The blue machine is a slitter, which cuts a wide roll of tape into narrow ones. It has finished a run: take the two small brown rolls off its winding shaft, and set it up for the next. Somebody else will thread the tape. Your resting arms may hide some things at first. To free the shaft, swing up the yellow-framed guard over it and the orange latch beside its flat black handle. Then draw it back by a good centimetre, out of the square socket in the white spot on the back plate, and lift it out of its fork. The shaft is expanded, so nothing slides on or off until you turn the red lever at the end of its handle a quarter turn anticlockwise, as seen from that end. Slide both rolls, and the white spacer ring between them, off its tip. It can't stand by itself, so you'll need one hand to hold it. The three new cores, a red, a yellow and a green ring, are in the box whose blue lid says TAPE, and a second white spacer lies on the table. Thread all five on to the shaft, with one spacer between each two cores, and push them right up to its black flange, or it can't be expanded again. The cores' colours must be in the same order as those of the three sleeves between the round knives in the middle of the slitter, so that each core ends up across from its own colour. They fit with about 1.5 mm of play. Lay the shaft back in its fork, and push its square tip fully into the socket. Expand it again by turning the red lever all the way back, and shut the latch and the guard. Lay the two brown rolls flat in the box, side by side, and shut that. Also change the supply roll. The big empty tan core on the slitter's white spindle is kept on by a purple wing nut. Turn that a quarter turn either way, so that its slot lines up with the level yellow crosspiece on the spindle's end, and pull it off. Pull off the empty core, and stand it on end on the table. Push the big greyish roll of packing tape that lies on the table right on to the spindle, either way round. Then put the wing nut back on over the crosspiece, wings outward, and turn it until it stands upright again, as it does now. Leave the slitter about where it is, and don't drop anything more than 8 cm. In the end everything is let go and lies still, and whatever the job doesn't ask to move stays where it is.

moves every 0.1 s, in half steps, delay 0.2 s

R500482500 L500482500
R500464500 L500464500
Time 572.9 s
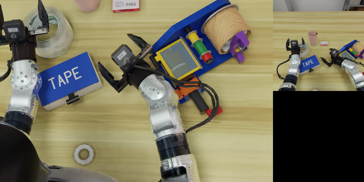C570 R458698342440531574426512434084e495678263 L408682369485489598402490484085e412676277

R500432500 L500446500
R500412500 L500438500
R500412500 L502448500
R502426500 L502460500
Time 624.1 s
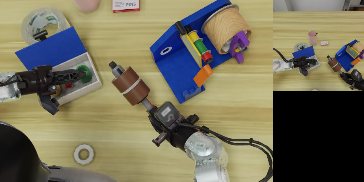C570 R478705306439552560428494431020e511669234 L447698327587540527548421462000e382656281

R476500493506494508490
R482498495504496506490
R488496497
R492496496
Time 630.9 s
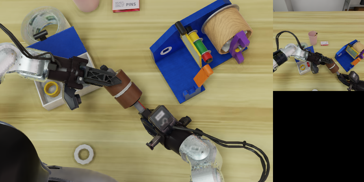C570 R474705305435548559430494429020e510669234 L466692318589545490540414470052e396654295

L491492511
L479482521
L470474532
L466472534
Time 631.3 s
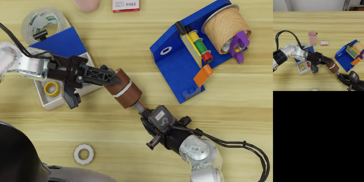C570 R475705305435548559430494429020e510669234 L465691319589545490541414470052e396653296

L467476530
L469478528
L475482523
L479484519
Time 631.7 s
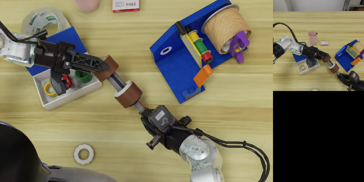C570 R475705305435548559430494429020e510669234 L460687325589545490541414469052e397648298

L483488513
L488488509
L490490507
L492490506500500500500
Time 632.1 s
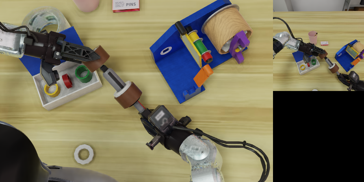C570 R474705305435547559430494428020e510669234 L456684329588546491541414469052e398645300

L488496503504500502500
L486498501506500504500
L480500499510498507500
L478502499512498509500
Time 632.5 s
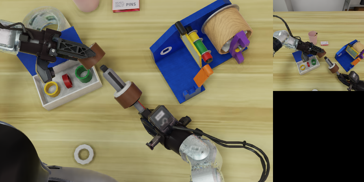C570 R474705305435547559430494428020e510669234 L453684330587548492543415469052e398643300

L476504493517498511500
L475508489521500515500
L479518481525500521500
L489524475527502525500
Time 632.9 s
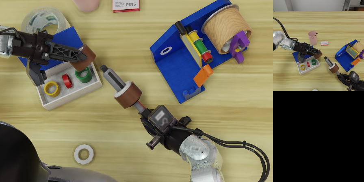C570 R474705305435547559430494428020e510669234 L447687330582557498552423462052e392643297

L504528464529504527500
L514530461531504526500
L526532455531504526500
L532532454533502526500
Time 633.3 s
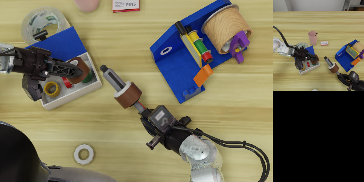C570 R474705305435547559430494428020e510669234 L443694326570571508565442451052e385645291

L538532452533500526500
L539536450533500526500
L537538450531500526500
L532538454531498526500
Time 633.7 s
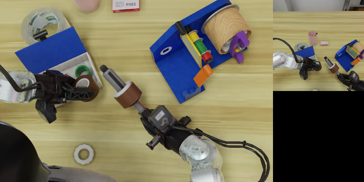C570 R474705305435547559430494428020e510669234 L447701318555580522573466442052e384650287

L519524471521498517500
L515518475517498515500
L513520475517498515500
L517516473511500509500
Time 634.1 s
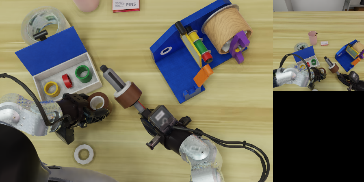C570 R474705305435547559430494428020e510669234 L451707312543583536578486439052e389658286

L509512482510500507500
L509510482508500508500
L511514481506502504500
L507516488
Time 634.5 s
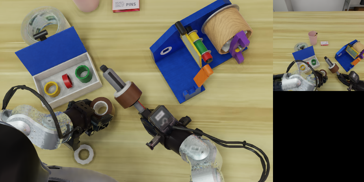C570 R474705305435547559430494428020e510669234 L453710309537583543579496439052e392662286

L504518492
L505518490
L505514490
L507514490
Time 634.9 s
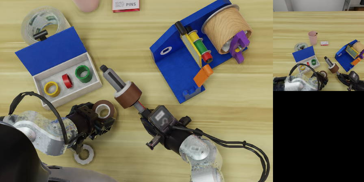C570 R474705305435547559430494428020e510669234 L453712309535582545580500439052e393664285

L507516490
L507518490
L505516490
L507510488
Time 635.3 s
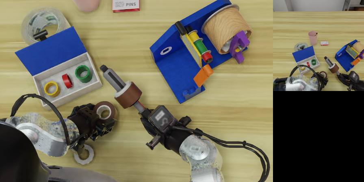C570 R474705305435547559430494428020e510669234 L453714309535582546580500439052e394665284

L507504488e500498504
L507502488e500498504
L505502488
L505504486
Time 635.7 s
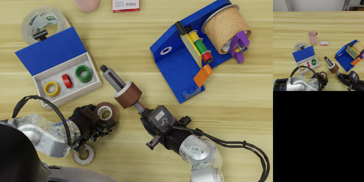C570 R474705305435547559430494428020e510669234 L454715309535582546579500439052e394665284

L504502492
L504500494
L504500496
hold
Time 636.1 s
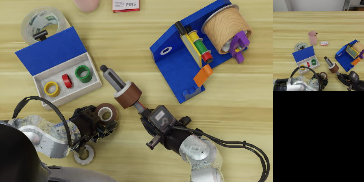C570 R474705305435547559430494428020e510669234 L454716308536582545579499439052e394665284

hold
hold
hold
L500500500500500500514
L500500500500500500513
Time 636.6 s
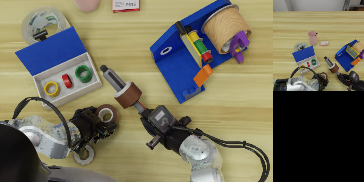C570 R474705305435547559430494428020e510669234 L454716307536582545579499438052e394665284

L500500500500500500508
hold
hold
hold
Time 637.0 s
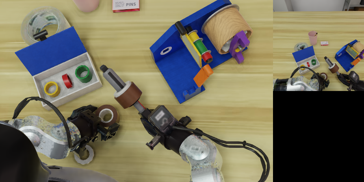C570 R474705305435547559430494428020e510669234 L454716307536582545579499438063e394665284

L500488500
L498478500
L498466498
L496462502
L496464502496498498500
L496470504494498494500
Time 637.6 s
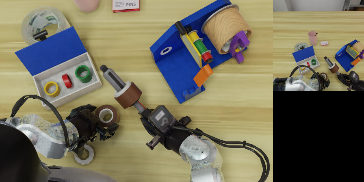C570 R474705305435547559430494428020e510669234 L454712307537582544578498438063e393664285

L494474504487498489500
L494476506483500485500
L494472508479500481500
L496470508475498477500
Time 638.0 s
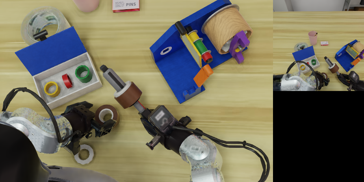C570 R474705305435547559430494428020e510669234 L453707307539583540579492439063e391661286

L497468510473496473500
L497466512470496471500
L499464514470496469500
L499464516468496470500
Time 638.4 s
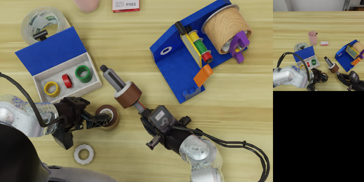C570 R474705305435547559430494428020e510669234 L453703308550582527577472442063e386655287

L501464520468494470500
L503464524470492469500
L507468528470492469500
L508468532470490469500
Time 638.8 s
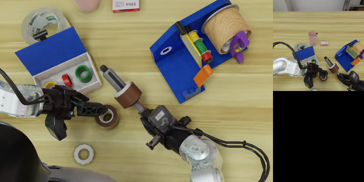C570 R474705305435547559430494428020e510669234 L454697309564576513571449451063e384651287

L510470534470490469500
L512470533470490469500
L514470535470488467500
L514470537470488467500
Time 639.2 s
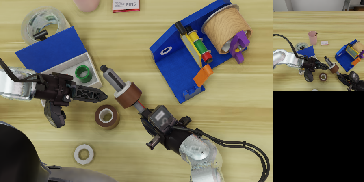C570 R474705305435547559430494428020e510669234 L456692313577563501560427468063e385650289

L507478528481490479500
L501484518491494490500
L496490508
L498490508
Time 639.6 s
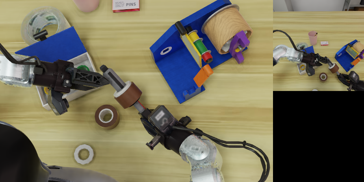C570 R474705305435547559430494428020e510669234 L459689316585553498552417480063e388651291

L498490508
L498490508
L498492508
L498494508
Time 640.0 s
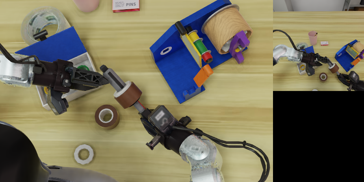C570 R474705305435547559430494428020e510669234 L459689317585553497551416481063e388651291

L498496504
hold
hold
hold
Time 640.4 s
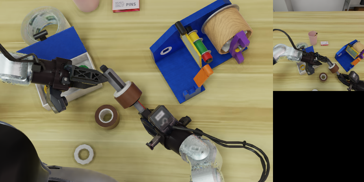C570 R474705305435547559430494428020e510669234 L458688318585552498551416481063e388651291

hold
L508508498500500500495
L518514497500500500495
L524520495500500502490
L524528493500500504491
L512524493500500504495
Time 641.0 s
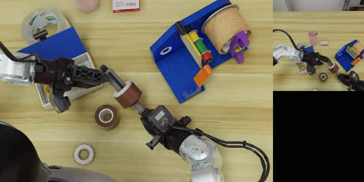C570 R474705305435547559430494428020e510669234 L461688317586551498550415481058e389651291

L512522493
L512522493
L514524493
L508520496
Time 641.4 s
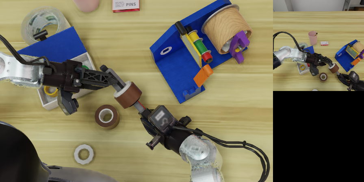C570 R474705305435547559430494428020e510669234 L464690317586551499550415481052e391653292

L506518496
L508520494
L512520493
L512522493
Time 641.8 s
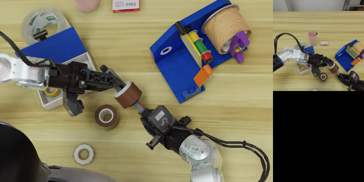C570 R474705305435547559430494428020e510669234 L466692316586551499550415481052e392655292

L506518494
L502514496
L500512494
L500512494
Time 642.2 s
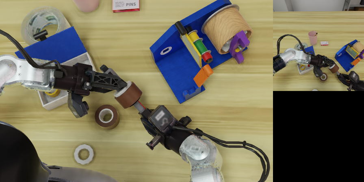C570 R475705305435548559430494429020e510669234 L468693316586551499550415481052e393656292

L500510494
L500510494
L498508496
L500504498
hold
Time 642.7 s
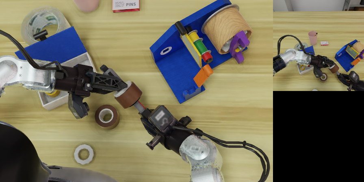C570 R475705305435548559430494429020e510669234 L468694316586552499551416481052e393656292

hold
L500502500500498502495
L500502500500498502495
L500498500500500500494
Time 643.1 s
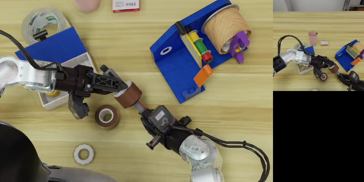C570 R475705305435548559430494429020e510669234 L468695316585552499551416481051e393656292

L500500500500500500494
L498500500498500500494
L498500502500498500494
L498500500500500500495
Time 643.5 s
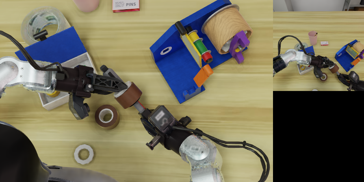C570 R474705305435548559430494429020e510669234 L468694315585552499551416481045e393656292

L498500500500500500495
L498500500500500502507
hold
hold
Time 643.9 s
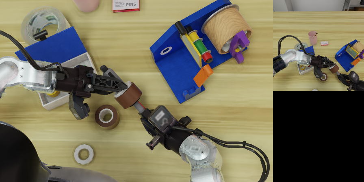C570 R474705305435548559430494429020e510669234 L468694315585552499551416481045e393656292

hold
hold
L491492512
L481482521
L472476532
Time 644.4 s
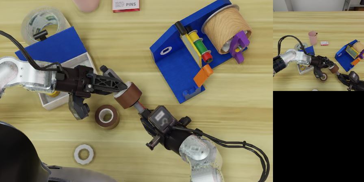C570 R474705305435548559431493428020e510669234 L468694315585553498551416481045e393656292

L468472536
L468472536
L470474534
L473478529
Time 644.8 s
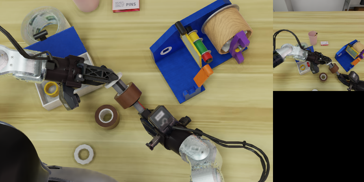C570 R474705305435547559431494428020e510669234 L463690320585553498552417480045e393652294

L477480525
L483482521
L487484517
L489486515
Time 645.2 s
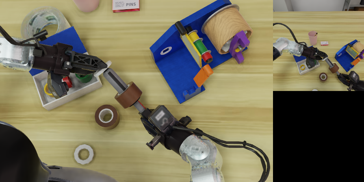C570 R475705305435547559430494429020e510669234 L458687325584553498552417481045e393648296

L491488514
L491490511
L488494509504498500500
L484498505506498502500
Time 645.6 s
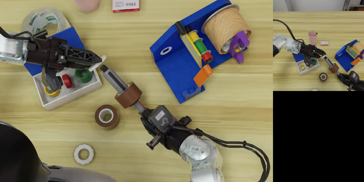C570 R475705305435547559430494429020e510669234 L456685327585553499552417482045e393646297

L482500503508498504500
L470506502510496507500
L458510502513494511500
L442516499517492519500
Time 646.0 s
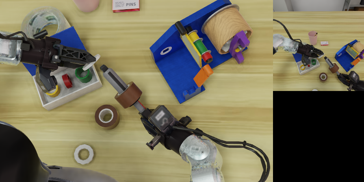C570 R475705305435547559430494429020e510669234 L452685328583555501555419480045e390646295

L436518495521492523500
L458512496517494515500
L458512496517494517500
L446518495519492521500
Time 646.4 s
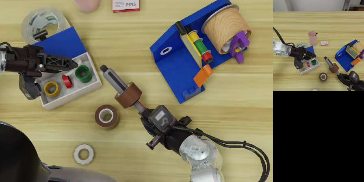C570 R475705305435547559430494429020e510669234 L441689327575565510565428477045e383644289

L450516497517492521500
L452516496519494521500
L442520495521492525500
L450518497517492521500
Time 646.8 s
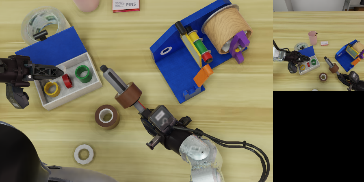C570 R475705305435548559430494429020e510669234 L431693325566572520575439475045e378642283

L454516496519492521500
L442522497521490525500
L450518497519492521500
L454516502521494523500
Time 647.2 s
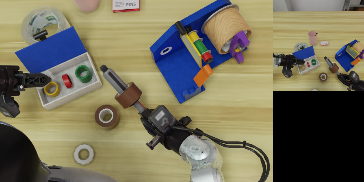C570 R475705305435548559430494429020e510669234 L421698324553579530584453475045e374640277

L442524503522492529500
L454520500517494521500
L456524504519492521500
L448532505519490527500
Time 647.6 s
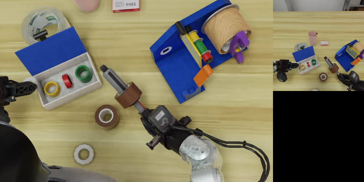C570 R475705305435548559430494429020e510669234 L411702323539582541592469475045e372638272

L444542509522488531500
L453540512524490529500
L470528510517494519500
L476524509515496515500
